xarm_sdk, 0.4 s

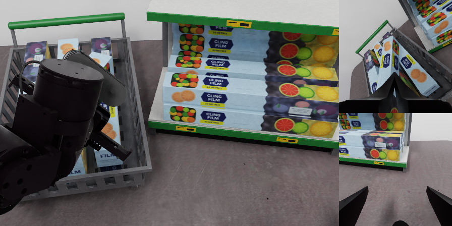R 240 -314 111, 97 -4 -26, -4 -100 -1, 92. L 375 109 230, 89 -6 -45, -33 -76 -56, 0. Camera -48 18 617, 71 -6 -70, -8 -100 0
right.set_servo_cartesian([240.2, -313.8, 110.9, -177.8, -75.0, -4.3])
right.set_gripper_position(850)
left.set_servo_cartesian([375.4, 108.6, 229.6, -128.8, -43.8, -64.6])
left.set_gripper_position(0)

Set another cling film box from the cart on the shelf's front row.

right.set_servo_cartesian([240.2, -313.8, 111.1, -177.8, -75.0, -4.4])
left.set_servo_cartesian([375.8, 137.7, 222.5, -146.2, -42.0, -51.4])
left.set_gripper_position(480)
